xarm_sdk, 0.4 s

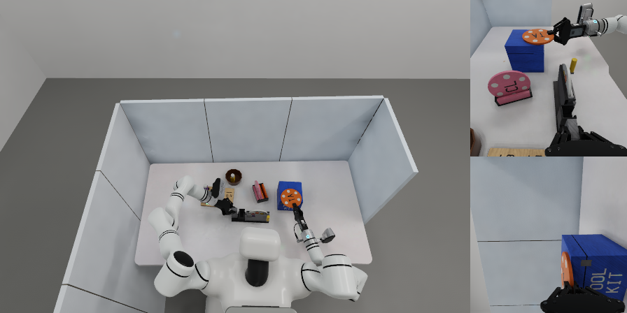R 401 -215 115, 96 29 1, 0 0 -100, 6. L 384 86 88, -2 -66 -75, -100 3 0, 16. Camera -181 45 1381, 57 3 -82, 2 -100 -2
right.set_servo_cartesian([400.8, -215.2, 115.0, -89.7, 0.2, -73.3])
right.set_gripper_position(77)
left.set_servo_cartesian([383.8, 86.1, 87.9, 179.9, -41.0, -91.8])
left.set_gripper_position(219)

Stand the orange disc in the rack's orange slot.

right.set_servo_cartesian([402.7, -212.2, 146.9, -91.5, -1.8, -71.6])
right.set_gripper_position(0)
left.set_servo_cartesian([383.6, 86.1, 88.0, 179.9, -41.0, -91.8])
left.set_gripper_position(0)
